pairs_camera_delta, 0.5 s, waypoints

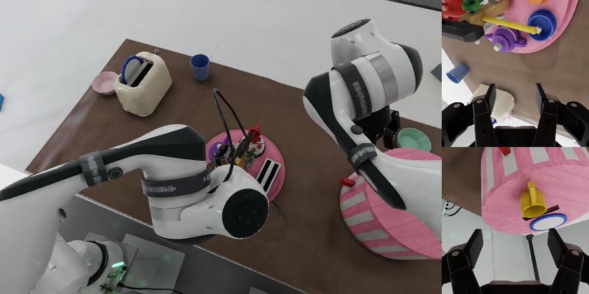R 408 25 617, 47 73 50, 78 -60 14, 76. L -22 51 660, -16 -11 98, -45 89 3, 56. Camera 859, -1 -43 -90

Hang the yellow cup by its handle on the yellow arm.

R: position x=+7 y=-8 z=+28 rotation rx=-18.7 ry=+1.1 rz=-18.6 grip=+1 | L: position x=-50 y=-64 z=-42 rotation rx=-7.5 ry=+2.5 rz=-29.8 grip=-1
